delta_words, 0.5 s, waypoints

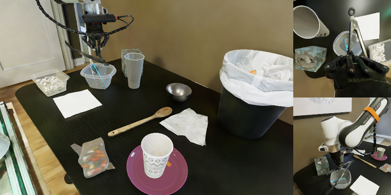R -227 324 867, 6 99 -11, -89 1 -46, 10. Camera 498, 3 56 83, 100 -5 0

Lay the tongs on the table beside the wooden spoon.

R right 8 down 4 near 138 cw 34 close 10
